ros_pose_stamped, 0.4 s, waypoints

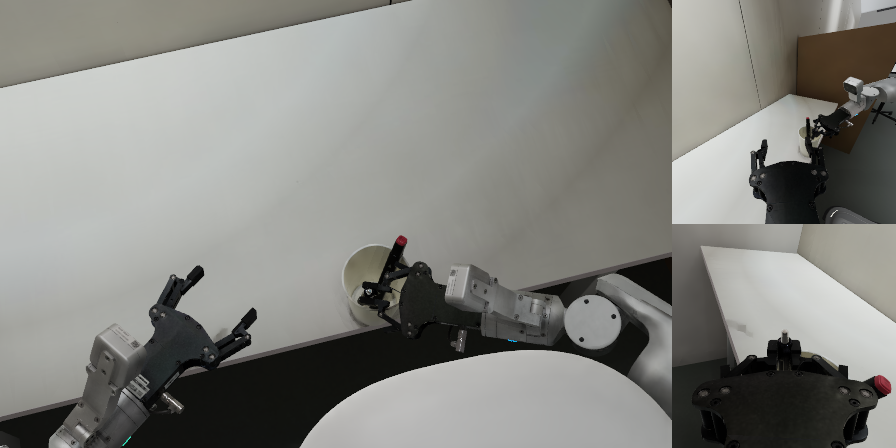R 402 -29 143, 39 88 -25, 92 -35 19, 11. L 396 145 241, 66 -74 -13, -75 -66 1, 70. Camera 106 70 1125, 37 -7 -93, -18 -98 0
right_pose: {position: {x: 0.4016, y: -0.0294, z: 0.1429}, orientation: {x: -0.617, y: -0.496, z: -0.543, w: 0.280}}
right_gripper: {position: 0.0105}
left_pose: {position: {x: 0.3955, y: 0.1452, z: 0.2414}, orientation: {x: 0.686, y: -0.306, z: 0.601, w: 0.272}}
left_gripper: {position: 0.0699}

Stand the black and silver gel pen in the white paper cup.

right_pose: {position: {x: 0.4027, y: -0.0295, z: 0.1361}, orientation: {x: -0.618, y: -0.495, z: -0.543, w: 0.280}}
right_gripper: {position: 0.0336}
left_pose: {position: {x: 0.3956, y: 0.1453, z: 0.2413}, orientation: {x: 0.686, y: -0.306, z: 0.601, w: 0.272}}
left_gripper: {position: 0.0701}
